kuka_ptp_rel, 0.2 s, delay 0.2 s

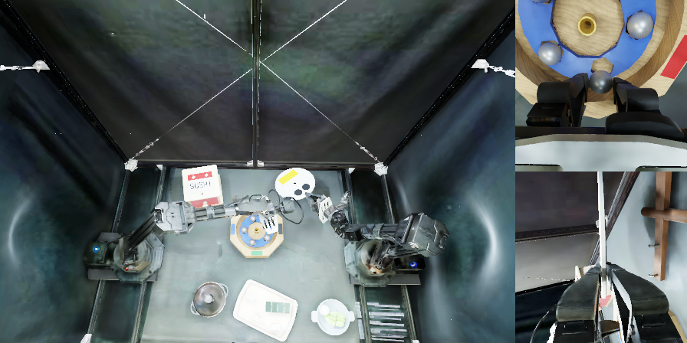R joints -29 -8 72 34 -49 73, 240 -215 132, 78 54 -32, -24 -21 -95, 5. L joints 16 38 -22 0 65 -4, 147 -56 67, 4 -14 -99, 95 32 -1, 25. Camera -206 -10 1247, 44 0 -90, 2 -100 1

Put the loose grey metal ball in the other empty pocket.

R: GRIP(0.0)
L: PTP_REL {A1 0.03, A2 0.42, A3 0.36, A4 0.00, A5 -0.78, A6 0.03}
L: GRIP(13.5)
